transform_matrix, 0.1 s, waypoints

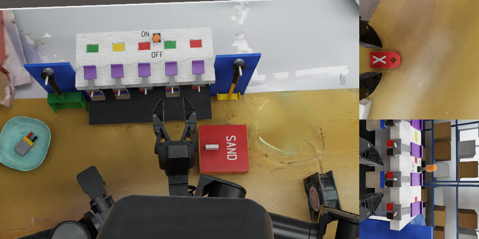R 392 3 194, 98 2 -21, 1 -100 -1, 45. L 131 143 23, 0 0 -100, 50 -87 0, 41. Camera 96 1 1104, 27 -1 -96, -4 -100 0
right matrix: 0.213 0.015 0.977 0.392 -0.005 -1.000 0.016 0.003 0.977 -0.008 -0.213 0.194; gripper: 0.045
left matrix: 0.867 0.499 0.002 0.131 0.499 -0.867 0.001 0.143 0.002 0.000 -1.000 0.023; gripper: 0.041

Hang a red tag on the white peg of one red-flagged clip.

right matrix: 0.208 0.013 0.978 0.393 -0.008 -1.000 0.015 0.003 0.978 -0.011 -0.208 0.194; gripper: 0.046
left matrix: 0.868 0.497 0.001 0.130 0.497 -0.868 0.002 0.142 0.002 -0.001 -1.000 0.013
